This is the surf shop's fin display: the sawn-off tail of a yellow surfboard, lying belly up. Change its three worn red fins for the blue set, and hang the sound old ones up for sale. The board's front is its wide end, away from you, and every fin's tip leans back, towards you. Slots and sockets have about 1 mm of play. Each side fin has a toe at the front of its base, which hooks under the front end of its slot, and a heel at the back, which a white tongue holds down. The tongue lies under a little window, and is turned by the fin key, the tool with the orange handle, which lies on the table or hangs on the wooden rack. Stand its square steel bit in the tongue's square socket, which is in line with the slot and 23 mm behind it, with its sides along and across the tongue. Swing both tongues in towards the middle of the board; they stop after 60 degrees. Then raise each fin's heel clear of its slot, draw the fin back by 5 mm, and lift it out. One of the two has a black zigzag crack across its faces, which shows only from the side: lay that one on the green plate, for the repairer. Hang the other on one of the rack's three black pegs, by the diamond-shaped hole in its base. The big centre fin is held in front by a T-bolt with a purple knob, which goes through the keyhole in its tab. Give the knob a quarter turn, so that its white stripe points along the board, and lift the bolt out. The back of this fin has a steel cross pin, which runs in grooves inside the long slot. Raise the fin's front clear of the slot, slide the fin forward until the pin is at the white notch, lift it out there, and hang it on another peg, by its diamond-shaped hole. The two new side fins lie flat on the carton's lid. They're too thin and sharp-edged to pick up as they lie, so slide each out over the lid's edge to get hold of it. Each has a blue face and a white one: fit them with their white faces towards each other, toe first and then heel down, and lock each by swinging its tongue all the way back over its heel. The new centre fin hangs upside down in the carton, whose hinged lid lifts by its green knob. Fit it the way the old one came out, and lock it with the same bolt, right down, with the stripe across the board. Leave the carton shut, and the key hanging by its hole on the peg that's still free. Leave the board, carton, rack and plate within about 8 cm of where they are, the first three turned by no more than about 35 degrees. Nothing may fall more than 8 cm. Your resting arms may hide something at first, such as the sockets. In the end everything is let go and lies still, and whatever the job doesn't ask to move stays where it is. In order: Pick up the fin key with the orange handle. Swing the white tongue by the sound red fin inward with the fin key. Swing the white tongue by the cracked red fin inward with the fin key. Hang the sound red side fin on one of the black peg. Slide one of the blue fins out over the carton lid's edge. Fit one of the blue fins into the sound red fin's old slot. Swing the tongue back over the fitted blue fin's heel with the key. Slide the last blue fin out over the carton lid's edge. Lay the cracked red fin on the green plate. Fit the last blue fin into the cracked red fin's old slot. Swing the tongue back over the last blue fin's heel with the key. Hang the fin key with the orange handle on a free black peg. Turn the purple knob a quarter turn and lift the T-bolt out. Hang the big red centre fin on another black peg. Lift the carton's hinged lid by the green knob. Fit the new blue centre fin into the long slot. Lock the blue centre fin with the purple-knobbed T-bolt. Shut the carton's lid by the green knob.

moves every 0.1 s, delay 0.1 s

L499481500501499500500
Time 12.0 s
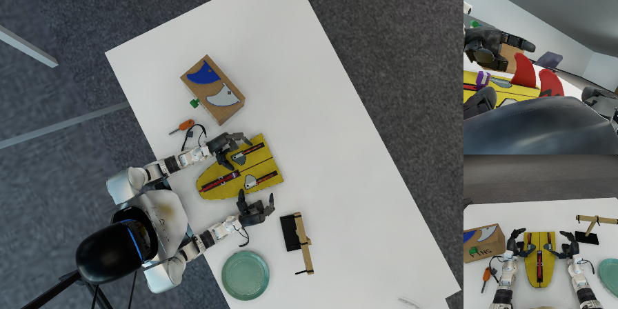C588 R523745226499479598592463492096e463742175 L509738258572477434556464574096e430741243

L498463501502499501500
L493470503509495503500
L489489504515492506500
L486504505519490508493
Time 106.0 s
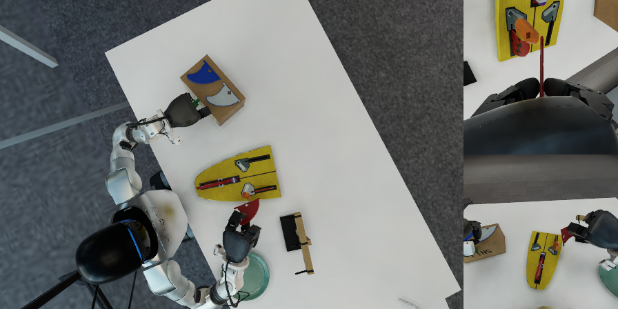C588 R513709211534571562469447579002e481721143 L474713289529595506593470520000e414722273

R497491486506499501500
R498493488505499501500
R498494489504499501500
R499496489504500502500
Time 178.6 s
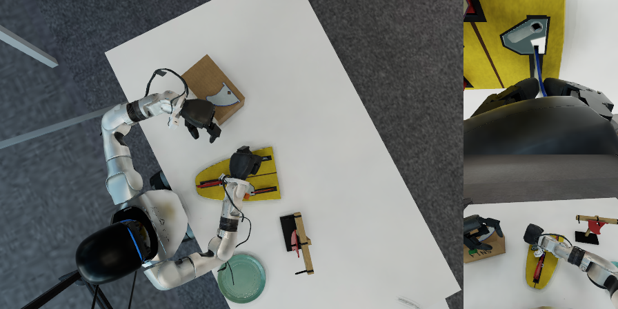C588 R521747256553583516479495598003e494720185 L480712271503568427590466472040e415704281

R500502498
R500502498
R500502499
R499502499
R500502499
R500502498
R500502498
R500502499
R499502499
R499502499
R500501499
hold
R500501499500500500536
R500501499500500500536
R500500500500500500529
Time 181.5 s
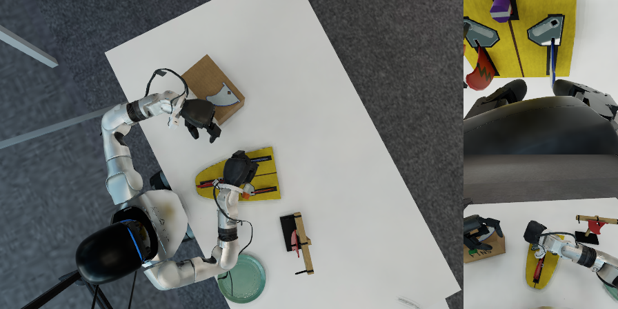C588 R517735248552585506488501599030e497717179 L480712271503568427590466472040e415704281

R508460454497520508500
R507467458497519507500
R508471461497517506500
R506477469498514505500
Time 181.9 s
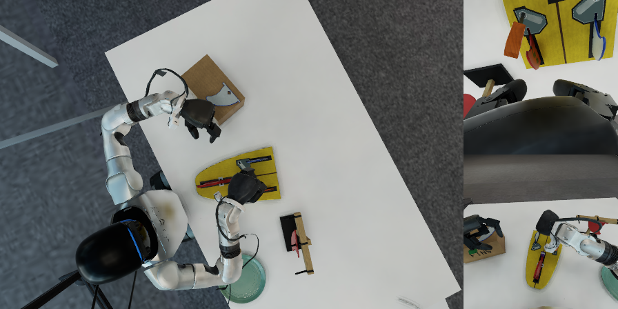C588 R520724232543589489511507599030e500712171 L480712271503568427590466472040e415704281

R508479468497514505500
R508481466497515505500
R508483468497514504500
R507486468498514505500
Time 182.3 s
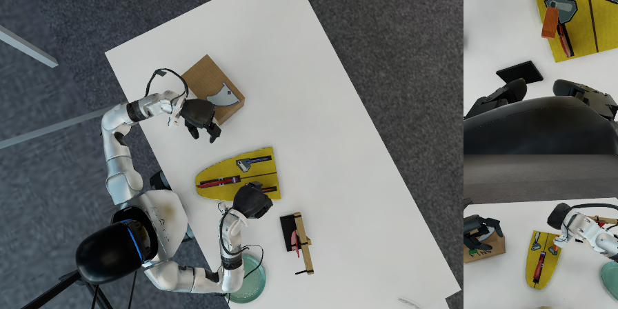C588 R523718220535591477527514595030e500708166 L480712271503568427590466472040e415704281

R507487469498514505500
R508488470498513504500
R505491481499509502500
R504493484499507502500
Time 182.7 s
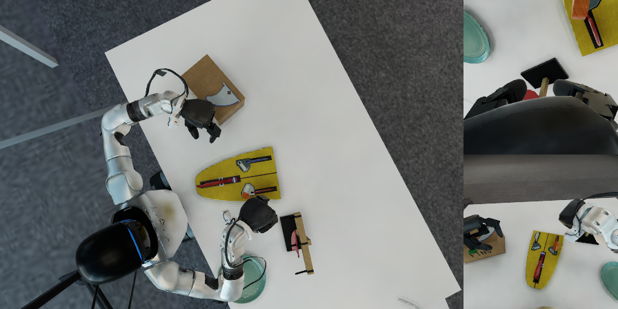C588 R525716210525591469540520590030e500705161 L480712271503568427590466472040e415704281

R504494485499507502500
R505494483499508502500
R504495486499507501500
R504496488499506501500
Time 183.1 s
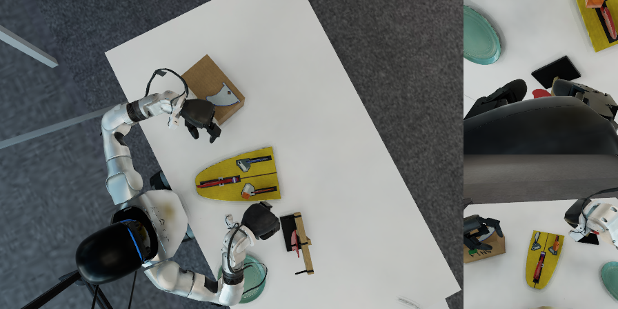C588 R526715205521591465545523586030e500704159 L480712271503568427590466472040e415704281

R504497489500505501500
R504497489500505501500
R504497489499506501500
R504499489499506502500
